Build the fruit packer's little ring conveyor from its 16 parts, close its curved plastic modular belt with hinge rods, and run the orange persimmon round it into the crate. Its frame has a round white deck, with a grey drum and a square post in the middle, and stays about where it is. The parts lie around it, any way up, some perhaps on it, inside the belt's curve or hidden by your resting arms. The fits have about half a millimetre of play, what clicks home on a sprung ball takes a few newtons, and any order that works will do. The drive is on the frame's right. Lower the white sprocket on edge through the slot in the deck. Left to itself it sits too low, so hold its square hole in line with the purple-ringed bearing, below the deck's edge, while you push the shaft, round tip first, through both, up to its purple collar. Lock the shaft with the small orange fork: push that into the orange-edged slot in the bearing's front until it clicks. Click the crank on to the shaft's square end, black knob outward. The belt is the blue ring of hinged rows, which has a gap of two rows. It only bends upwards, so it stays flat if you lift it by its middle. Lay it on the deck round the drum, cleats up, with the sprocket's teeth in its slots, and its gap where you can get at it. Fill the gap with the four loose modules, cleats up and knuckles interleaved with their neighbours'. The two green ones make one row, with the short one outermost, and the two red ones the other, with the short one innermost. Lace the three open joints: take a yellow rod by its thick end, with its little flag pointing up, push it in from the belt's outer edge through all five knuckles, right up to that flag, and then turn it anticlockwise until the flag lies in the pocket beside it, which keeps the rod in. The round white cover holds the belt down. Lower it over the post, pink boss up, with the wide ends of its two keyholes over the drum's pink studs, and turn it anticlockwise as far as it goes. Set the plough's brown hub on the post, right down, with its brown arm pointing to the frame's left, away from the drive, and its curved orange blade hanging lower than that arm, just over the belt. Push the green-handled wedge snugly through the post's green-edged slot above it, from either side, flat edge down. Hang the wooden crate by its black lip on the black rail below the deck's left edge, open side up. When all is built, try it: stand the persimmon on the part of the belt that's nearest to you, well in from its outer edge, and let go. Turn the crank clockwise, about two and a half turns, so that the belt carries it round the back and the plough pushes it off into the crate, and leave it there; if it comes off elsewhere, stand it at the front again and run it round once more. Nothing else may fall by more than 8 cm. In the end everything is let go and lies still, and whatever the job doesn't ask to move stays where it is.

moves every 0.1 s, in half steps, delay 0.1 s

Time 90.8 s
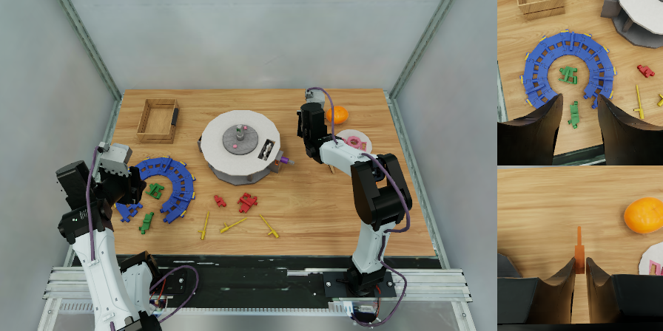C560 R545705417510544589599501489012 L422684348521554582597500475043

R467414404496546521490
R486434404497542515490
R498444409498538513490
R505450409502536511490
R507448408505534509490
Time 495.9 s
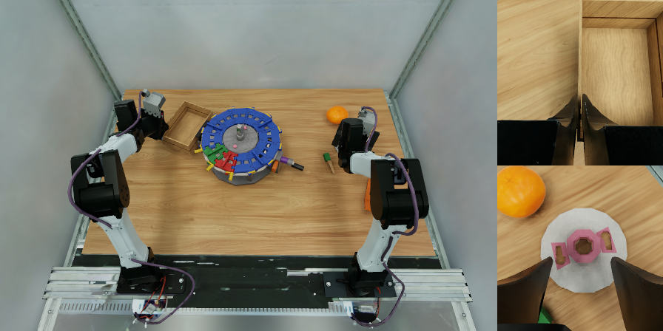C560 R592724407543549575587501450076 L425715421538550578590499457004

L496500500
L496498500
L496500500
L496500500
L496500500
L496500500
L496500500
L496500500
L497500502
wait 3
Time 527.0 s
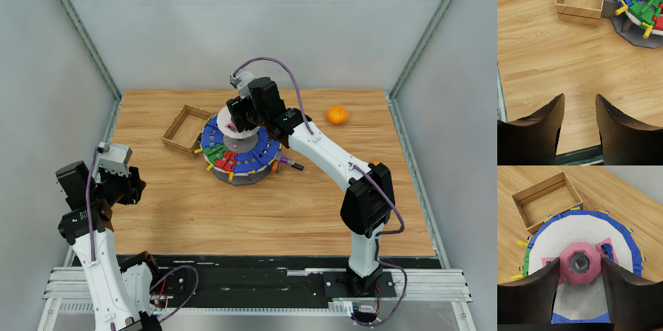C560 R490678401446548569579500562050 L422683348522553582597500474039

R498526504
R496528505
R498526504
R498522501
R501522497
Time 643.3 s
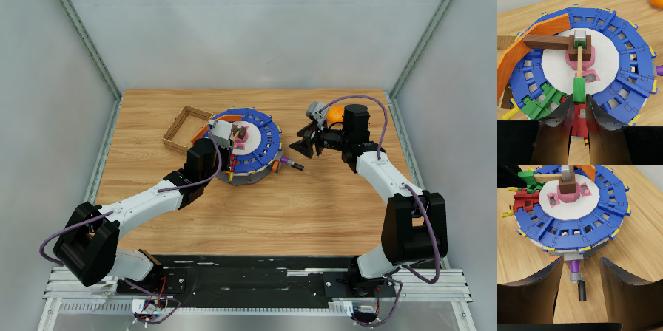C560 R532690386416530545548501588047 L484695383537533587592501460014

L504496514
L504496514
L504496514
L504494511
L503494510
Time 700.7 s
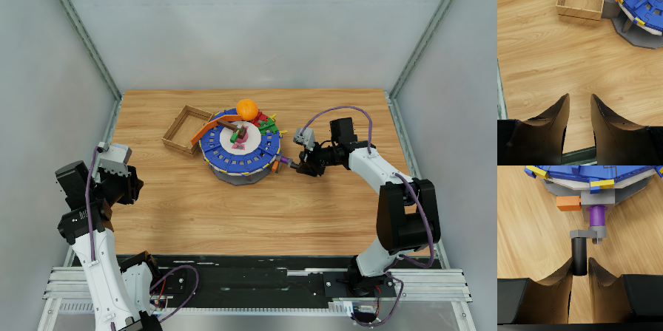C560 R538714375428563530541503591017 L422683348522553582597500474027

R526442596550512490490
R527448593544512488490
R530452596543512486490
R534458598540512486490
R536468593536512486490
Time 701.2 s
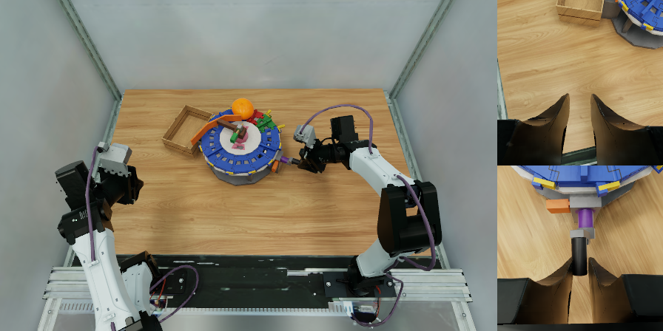C560 R539712379431564535543497590017 L422683348522553582597500474027

R535482577525510488490
R534490561519510489490
R533500553512510488490
R535512544507510489490
R535524533500508488490
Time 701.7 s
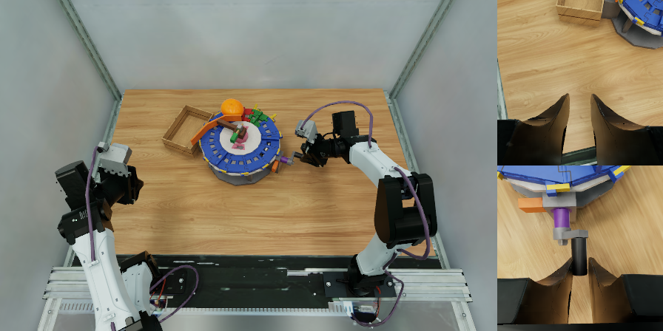C560 R542715385433565536543495590017 L422683348522553582597500474027

R534536522494508490490
R529546506488506491490
R525554492482506490490
R521560476479504492490
R516562463475502494490
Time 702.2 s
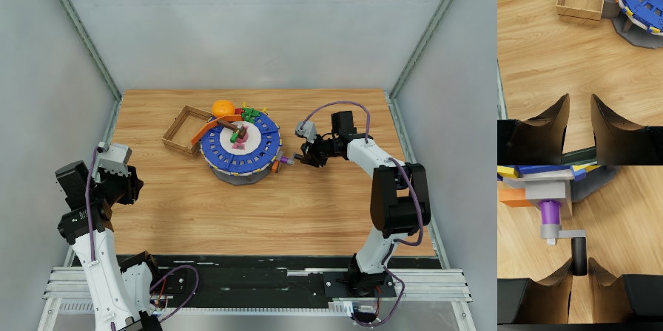C560 R542721386433567532543500590017 L422683348522553582597500474027

R510560450472502496490
R503564438470500497490
R498564429469500499490
R493564421468498500490
R495556420468500500490
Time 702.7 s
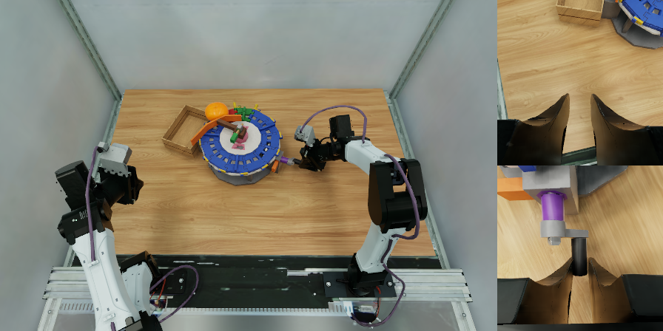C560 R541726383430566528541505591017 L422683348522553582597500474027

R493550421469500499490
R492546423469500499490
R492542423469500499490
R492540426473500497490
R492538426473500497490
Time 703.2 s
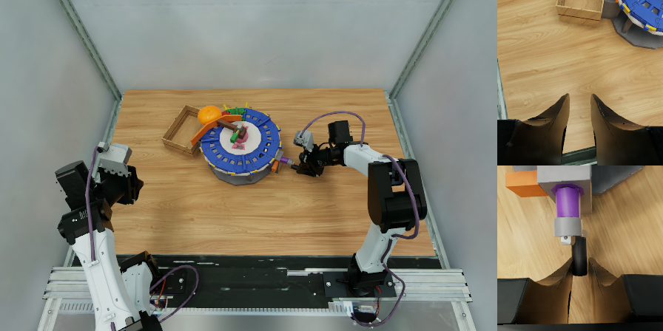C560 R539728380427563525540510591017 L422683348522553582597500474027

R489536425473498497490
R488534424473498497490
R485532423473498497490
R484530421474496499490
R481528421474496499490
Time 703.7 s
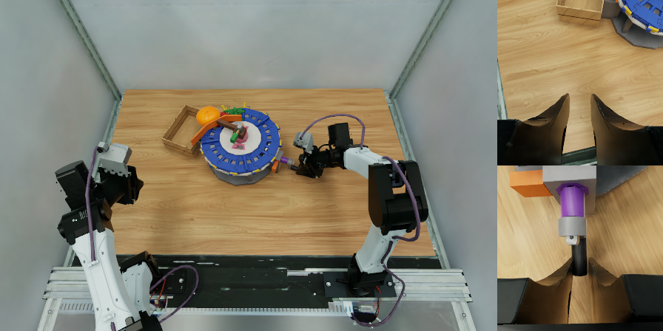C560 R539728379426562526540509591017 L422683348522553582597500474027

R478524423475496501490
R475520422476494502490
R473516423478494501490
R468508426481492504490
R466500430484492505490
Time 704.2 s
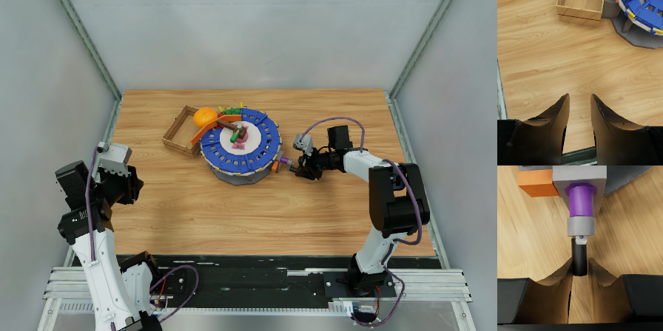C560 R538728378426562528540507591017 L422683348522553582597500474027

R463490436490492506490
R462478443495492507490
R470472460502494503490
R479466480511498498490
R487470486510500494490
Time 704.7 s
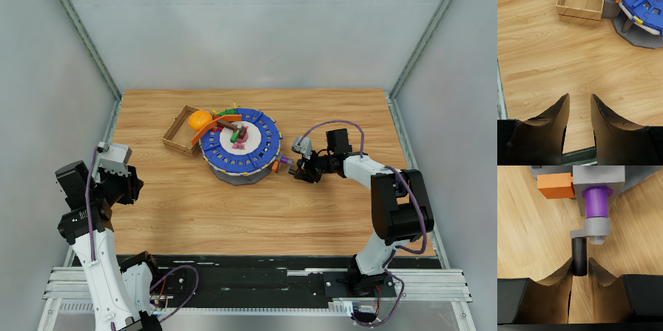C560 R537726374427562529541505591017 L422683348522553582597500474027

R495472487509502492490
R496474489506502494490
R496474489
R496476489
R495476491
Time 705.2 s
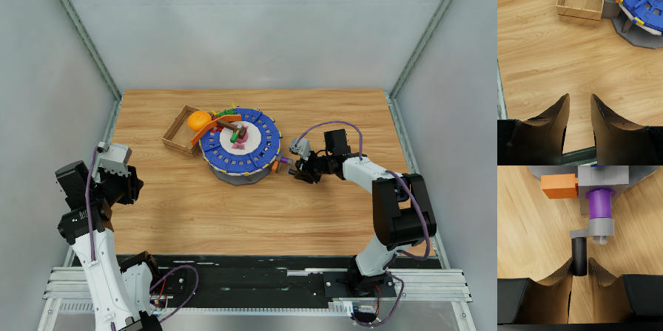C560 R537726374430565531542501591017 L422683348522553582597500474027

R495476491
R495476491
R494478490
R495476491
R495478491
R497482495
R497484495
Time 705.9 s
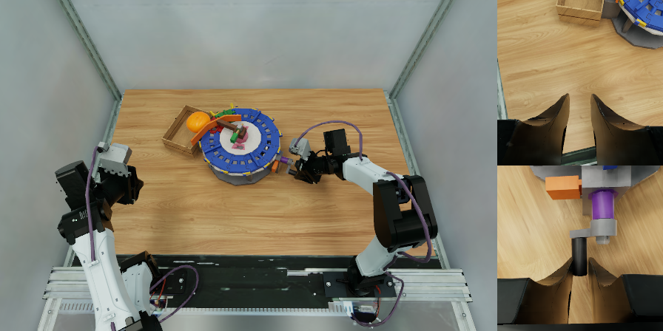C560 R537725373431565531542501591017 L422683348522553582597500474027

R497484495
R497484495
R497484495
R497484495
R498486497
R497490499
R499496503
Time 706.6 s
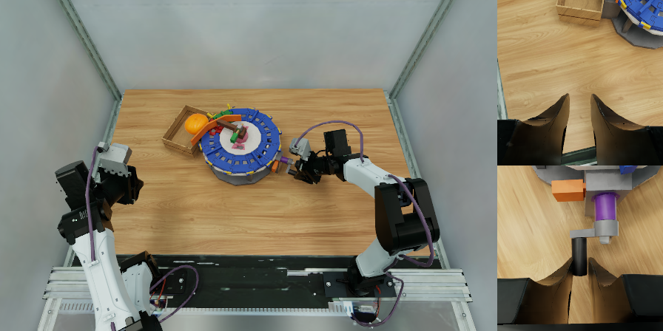C560 R536723372430565531542501591017 L422683348522553582597500474027

hold
hold
R492482507506498506490
R485466511510496508490
R484444523518496510490
R481424534526494513490
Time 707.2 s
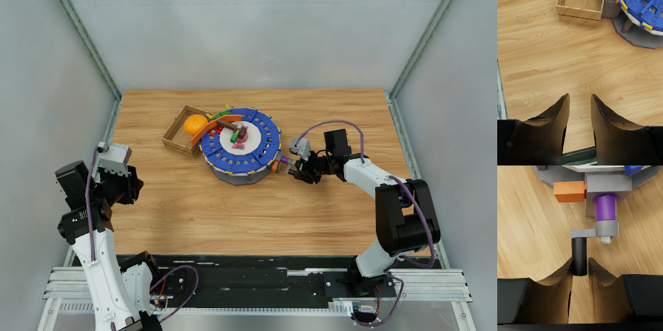C560 R536722372430564532542501591017 L422683348522553582597500474027

R486422543529496511490
R489422553531498510490
R495428559529498506490
R498428564531500505490
R501428569532500502490
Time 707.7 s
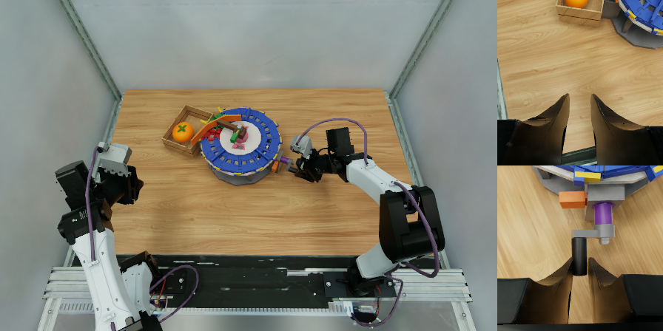C560 R536717372430563533542499591017 L422683348522553582597500474027

R504428574533500501490
R506428578535502500490
R510430580535502500490
R509450567528502500490
R506464554521500500490
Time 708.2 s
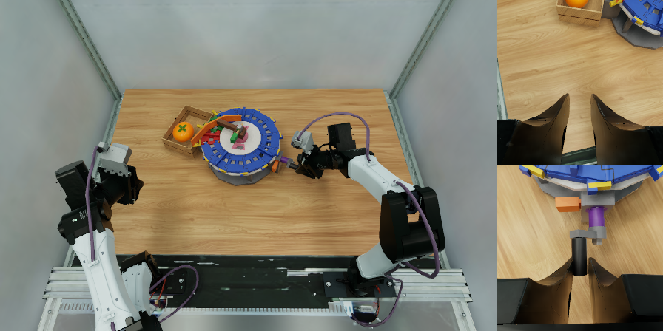C560 R537714374430563535543498590017 L422683348522553582597500474027

R505478541513500499490
R503482537512498497490
R502486531509498499490
R502490527506498499490
R501494522502498499490
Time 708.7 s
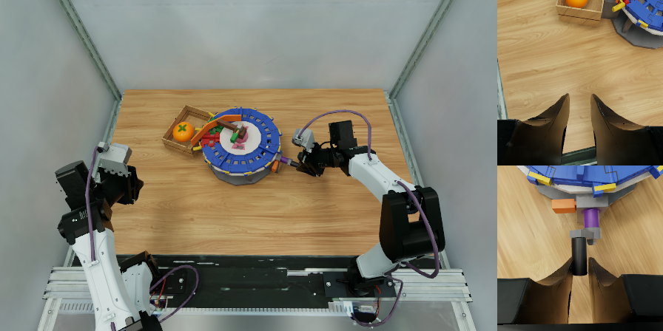C560 R537713375431563535543498590017 L422683348522553582597500474027

R500498516500498500490
R500502512496496500490
R500506507496496500490
R500506507496496500490
R500504507
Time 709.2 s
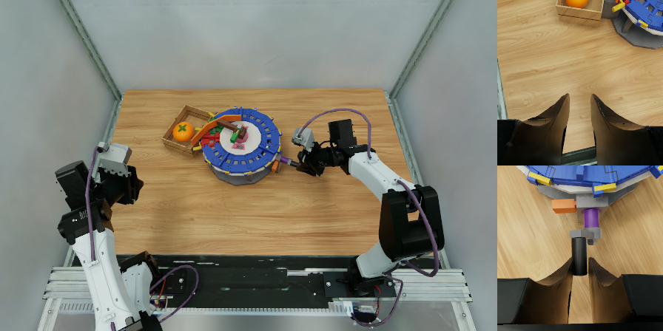C560 R537713375431564534543499590017 L422683348522553582597500474027

R501504509
R500504507
R501504509
R501506509
R500506507
R500504507
R500504507
R500504507
R500506507
R500506507
R500504507
R501504509
R501506509
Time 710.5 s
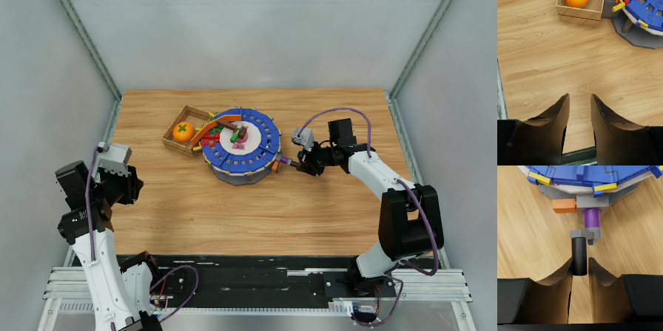C560 R537713375431564533543500590017 L422683348522553582597500474027

R501504509
R500506507
R500504507
R501504509
R501504509
R501506509
R501506509
R500506507
R500506507
R501506509
R500502504498498501520
R500500500498498501520
R500500500498498501518
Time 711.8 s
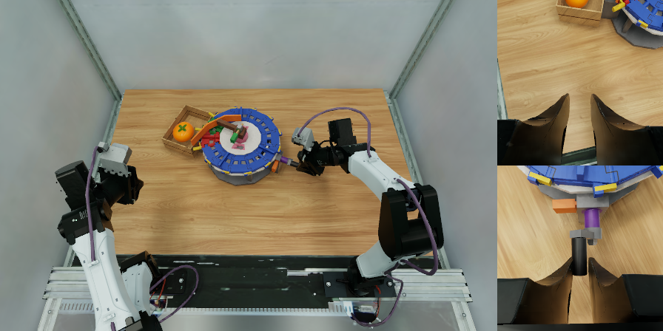C560 R537713375430563532542500591035 L422683348522553582597500474027

R504504500
R505506501
R506506503
R508506502
R508506502
R508506502
R508506502
R508506502
R508506502
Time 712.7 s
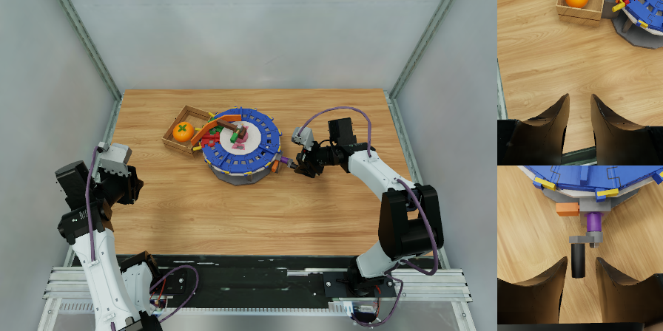C560 R536712375429563532541501591036 L422683348522553582597500474027

R508508502
R508508502
R506508503
R506508503
R506508503
R508510502
R508510502
R506510503
R505510501
R506510503
R508510502
R507510500
R507510500
R506510503
R506510503
R512506500
R517504497
R532496491
R545488485
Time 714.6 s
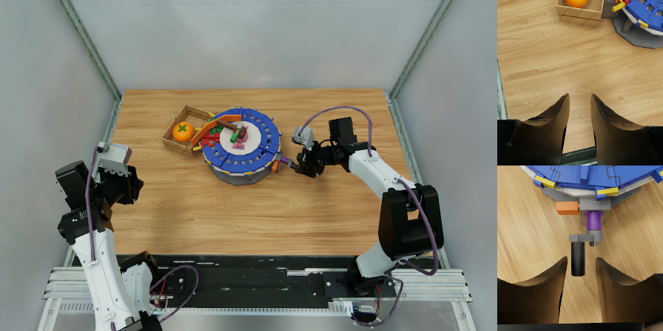C560 R538712374429564531541501591036 L422683348522553582597500474027

R559472475
R565456464
R563440454
R560432444
R555430435498494501500
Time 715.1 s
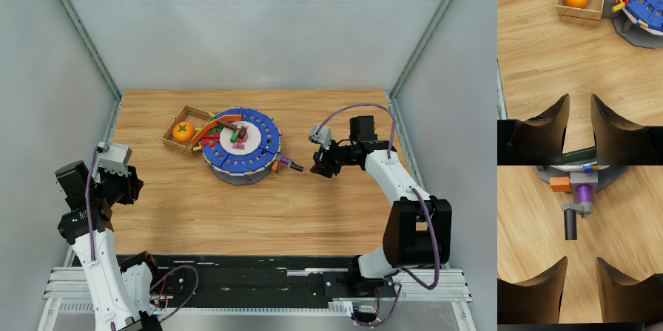C560 R551704371431563535544498590036 L422683348522553582597500474027

R552430430496494500500
R533456441494494501500
R513482455491492501500
R497504467489492502500
R494510478490494503500
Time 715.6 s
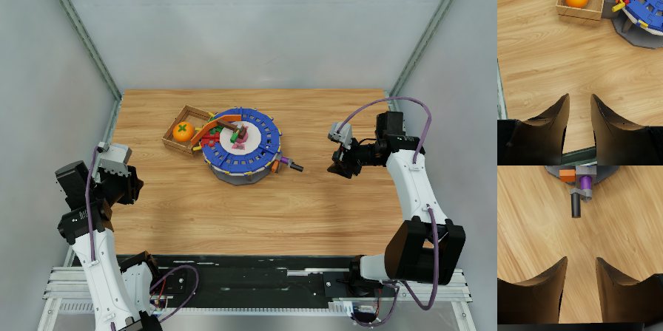C560 R558694364431564535543497590036 L422683348522553582597500474027

R495506487492498502500
R497506490495498503500
R498506492
R497506495
R497506495
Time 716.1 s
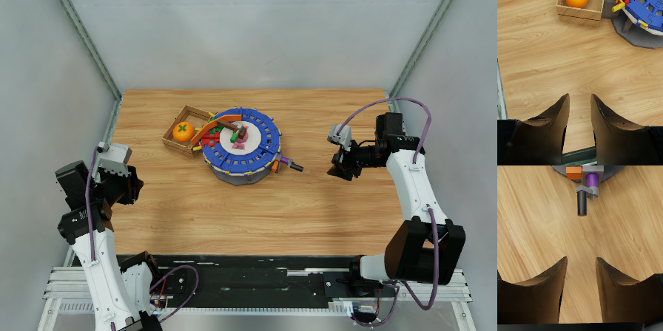C560 R557694363431564533542498591036 L422683348522553582597500474027

R497506495
R497506495
R499506494
R499506494
R500506496
R500506496
R501506497
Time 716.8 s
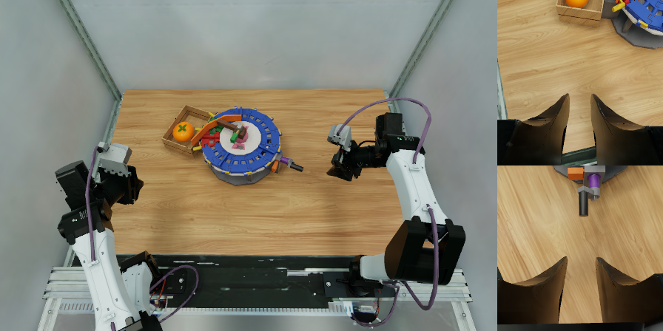C560 R557694362430564532541499591036 L422683348522553582597500474027

R501506497
R501506497
R501506497
R501506497
R501506497
R501506497
R500506500
R500506500
R500504500
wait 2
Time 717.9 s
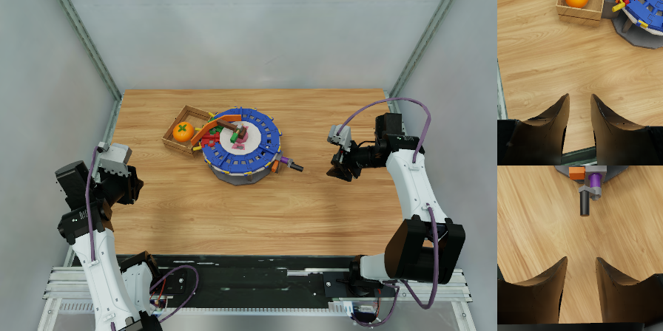C560 R557694362430564532541500591036 L422683348522553582597500474027

hold
hold
hold
hold
hold
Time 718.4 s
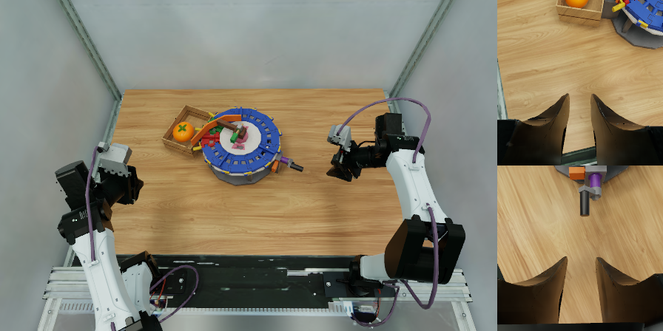C560 R557694362430564532541500591036 L422683348522553582597500474027

hold
hold
hold
hold
hold
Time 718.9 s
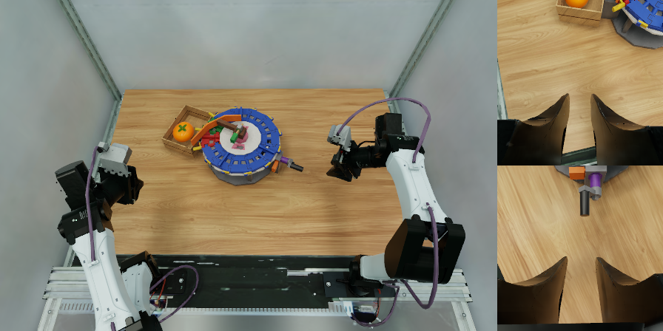C560 R557695362430564532541500591036 L422683348522553582597500474027

done
